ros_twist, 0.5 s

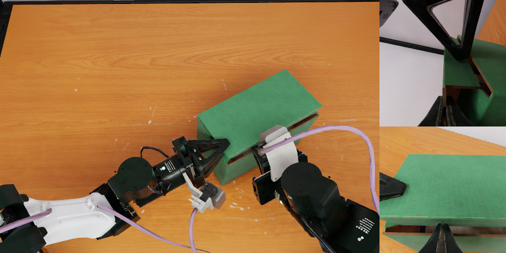R 227 -121 182, 77 41 -49, 47 -88 1, 0. L 239 -58 190, 48 -88 3, -17 -12 -98, 3. Camera -7 -6 850, 40 2 -92, 0 -100 -2

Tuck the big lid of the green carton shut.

right_twist: {linear: {x: 0.000, y: 0.000, z: -0.001}, angular: {x: 0.00, y: 0.00, z: 0.00}}
right_gripper: {position: 0.000}
left_twist: {linear: {x: 0.000, y: -0.001, z: -0.006}, angular: {x: 0.02, y: -0.02, z: 0.00}}
left_gripper: {position: 0.000}
